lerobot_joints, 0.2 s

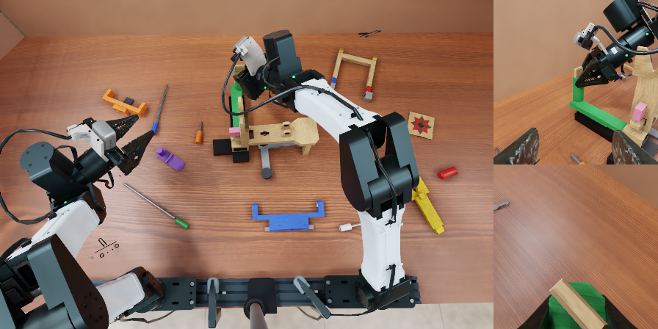R joints 23 131 98 -7 -21 -16, 537 41 99, 52 60 -61, 75 -66 -1, 30. L joints 28 84 27 45 73 13, 338 249 204, 70 -71 -6, -71 -70 -2, 50. Camera 62 30 787, 31 0 -95, -1 -100 0
{"right_j1.pos": 23.1, "right_j2.pos": 131.2, "right_j3.pos": 97.6, "right_j4.pos": -7.1, "right_j5.pos": -20.8, "right_j6.pos": -16.2, "right_grip.pos": 31, "left_j1.pos": 27.6, "left_j2.pos": 84.3, "left_j3.pos": 27.1, "left_j4.pos": 44.9, "left_j5.pos": 73.4, "left_j6.pos": 13.0, "left_grip.pos": 53}

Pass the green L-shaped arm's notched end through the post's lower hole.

{"right_j1.pos": 23.5, "right_j2.pos": 128.8, "right_j3.pos": 93.8, "right_j4.pos": -5.3, "right_j5.pos": -20.2, "right_j6.pos": -16.3, "right_grip.pos": 20, "left_j1.pos": 27.6, "left_j2.pos": 84.3, "left_j3.pos": 27.1, "left_j4.pos": 44.9, "left_j5.pos": 73.4, "left_j6.pos": 13.0, "left_grip.pos": 53}
